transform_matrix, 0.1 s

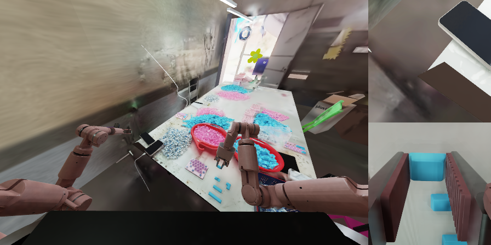R 425 -228 67, 0 1 -100, -59 -81 -1, 23. L 628 446 180, 73 2 -69, 2 -100 0, 81. Base. Camera 57 2 704, 80 1 -61, 0 -100 0
right matrix: 0.810 -0.586 0.001 0.425 -0.586 -0.810 0.011 -0.228 -0.006 -0.010 -1.000 0.067; gripper: 0.023
left matrix: 0.687 0.024 0.726 0.628 0.015 -1.000 0.019 0.446 0.726 -0.002 -0.687 0.180; gripper: 0.081
base: 0.000 0.000 0.000

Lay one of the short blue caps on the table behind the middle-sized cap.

right matrix: 0.810 -0.587 0.002 0.426 -0.587 -0.810 0.002 -0.233 0.000 -0.003 -1.000 0.040; gripper: 0.018
left matrix: 0.687 0.023 0.726 0.628 0.014 -1.000 0.019 0.446 0.727 -0.003 -0.687 0.180
